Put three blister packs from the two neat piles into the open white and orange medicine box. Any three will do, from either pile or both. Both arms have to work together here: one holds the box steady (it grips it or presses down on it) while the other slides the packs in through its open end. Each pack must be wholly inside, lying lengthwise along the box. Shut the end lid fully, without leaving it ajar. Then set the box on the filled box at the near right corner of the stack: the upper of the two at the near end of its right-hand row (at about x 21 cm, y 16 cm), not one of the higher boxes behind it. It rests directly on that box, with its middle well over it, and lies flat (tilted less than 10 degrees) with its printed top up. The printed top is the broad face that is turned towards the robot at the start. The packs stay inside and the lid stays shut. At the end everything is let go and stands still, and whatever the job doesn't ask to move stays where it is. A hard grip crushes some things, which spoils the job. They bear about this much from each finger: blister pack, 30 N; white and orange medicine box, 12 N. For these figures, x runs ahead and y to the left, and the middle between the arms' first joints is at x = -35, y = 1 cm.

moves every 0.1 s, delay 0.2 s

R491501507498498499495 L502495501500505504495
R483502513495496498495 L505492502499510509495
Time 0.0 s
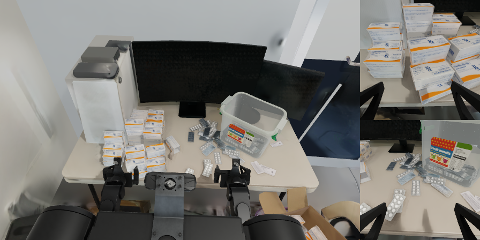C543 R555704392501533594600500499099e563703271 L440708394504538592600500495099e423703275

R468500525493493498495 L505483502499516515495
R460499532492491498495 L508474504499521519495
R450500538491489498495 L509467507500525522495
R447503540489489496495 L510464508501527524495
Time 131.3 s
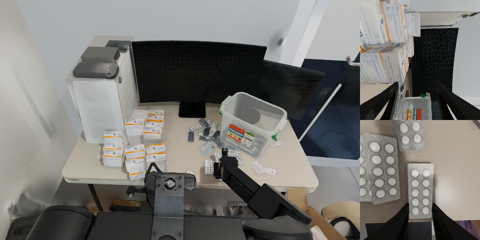C543 R552735398503597525600500491033e593675324 L473695385485504599502400504056e429704279

R505501500
R505500500500500499514
R505500500499500499505
R505500500
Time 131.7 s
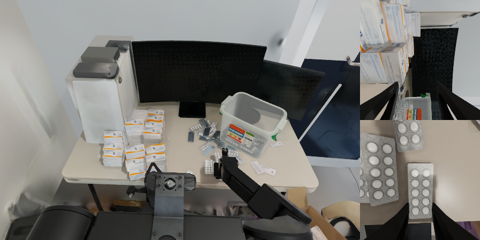C543 R553735398503597526600499491035e593675324 L473695385485504599502400504056e429704279

R504500501
R504500500
R503501500
R502501500
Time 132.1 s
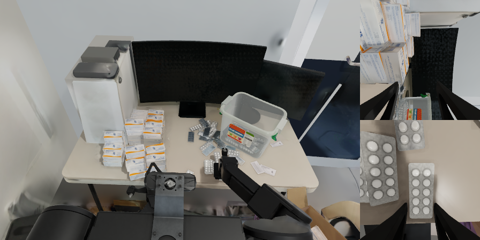C543 R553735398503597525600499492038e593675325 L473695385485504599502400504056e429704279

R502501500500500500506
R502501500500500500507
R502501500500501500505
hold
hold
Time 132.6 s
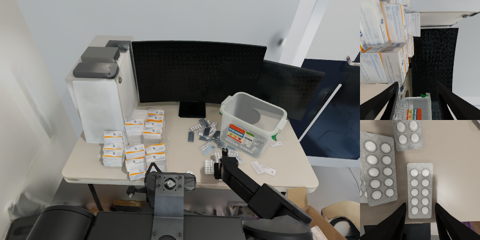C543 R553735398504597525600499492042e593674325 L473695385485504599502400504056e429704279

hold
R502492501
R503484502
R497477508502500506500
R490470516505499512500
R484474519505499517500
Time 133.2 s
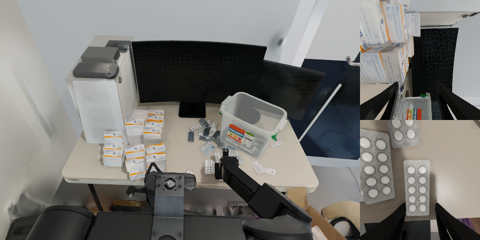C543 R554735397503597522600499490043e594674325 L473695385485504599502400504056e429704279

R484480519504500518500
R486486518503501517500
R489491516502502516500
R490494511501502511500
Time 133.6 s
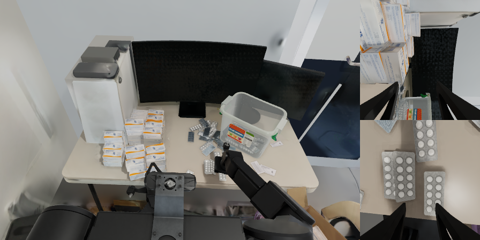C543 R549729401485595526598518493043e595674324 L473695385485504599502400504056e429704279

R488495509501501509500
R486496509501500511500
R488496510501500510500
R491496508501501508500
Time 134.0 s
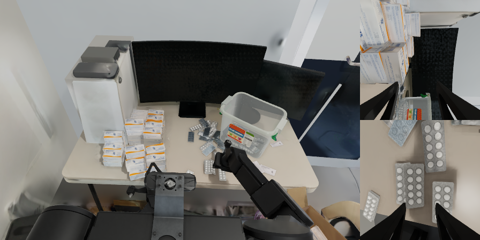C543 R546727406469591528594535492043e594674324 L473695385485504599502400504056e429704279

R492499506501501506500
R492501505501500505500
R492503504501500505500
R494501504501501504500
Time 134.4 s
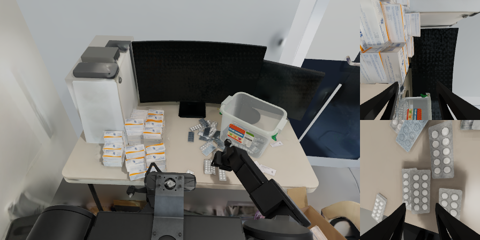C543 R544728408462588528591542493043e593675324 L473695385485504599502400504056e429704279

R494499502500501503500
R493498501
R493497501
R493496501
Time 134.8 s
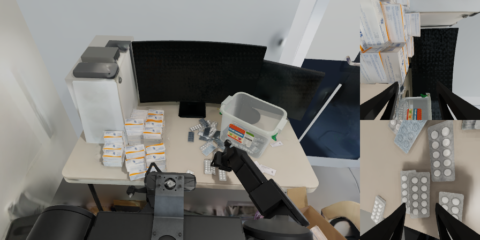C543 R544729409460587528590543493043e592676324 L473695385485504599502400504056e429704279

R493496501
R494498500
R496499499
R498499499
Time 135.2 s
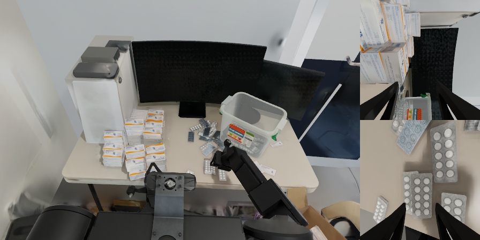C543 R543728410459587529589545492043e592676324 L473695385485504599502400504056e429704279

hold
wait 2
R498503499
R497506499501498500500
R496508498
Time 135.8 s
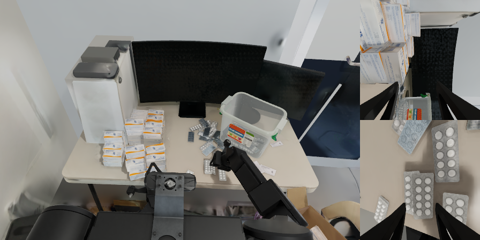C543 R543729409459586529589545492043e591676324 L473695385485504599502400504056e429704279

R499508498
R502511498
R503513498498500498500
R503511498
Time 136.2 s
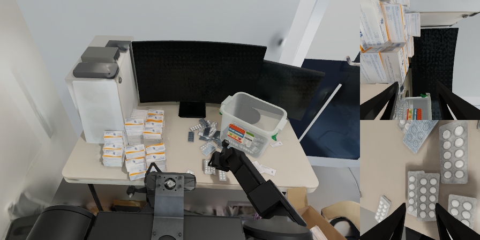C543 R541729409457585530588546495043e591677324 L473695385485504599502400504056e429704279

R502508499
R501507499
R501506499
R502505499
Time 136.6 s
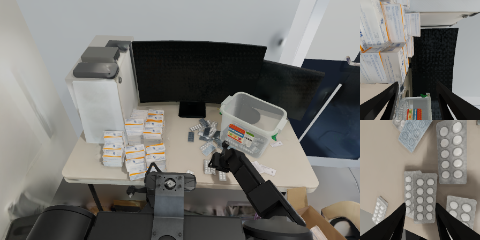C543 R541731409457585529588546494043e590677324 L473695385485504599502400504056e429704279

R502505499
R502505499
R502504499
R501503500
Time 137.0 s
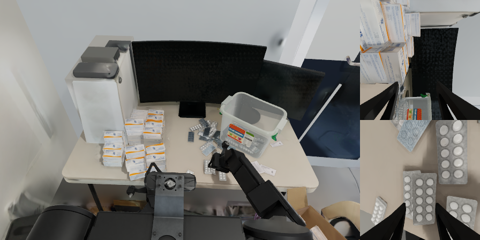C543 R541732409457586529589546494043e590677324 L473695385485504599502400504056e429704279

R501502500
R501502500
hold
R501502500
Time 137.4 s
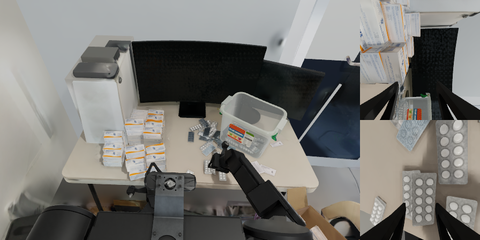C543 R541732409458586529589546495043e590677324 L473695385485504599502400504056e429704279

hold
hold
hold
R500499500500500500495
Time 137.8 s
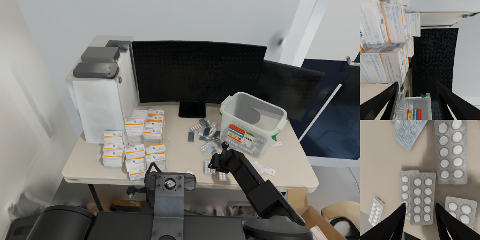C543 R542733409458586528589545495043e590677324 L473695385485504599502400504056e429704279

R500499500500500500495
R500499500501500500495
R499498500
R499498500
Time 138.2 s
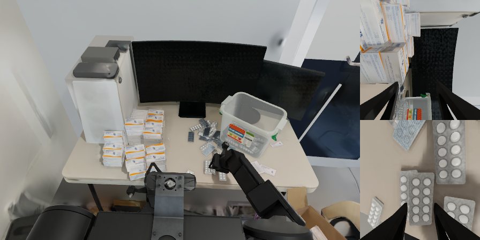C543 R542733409459586528589545494038e590677324 L473695385485504599502400504056e429704279

R499498500
R499498500500500501495
R499498500500500501495
hold
hold
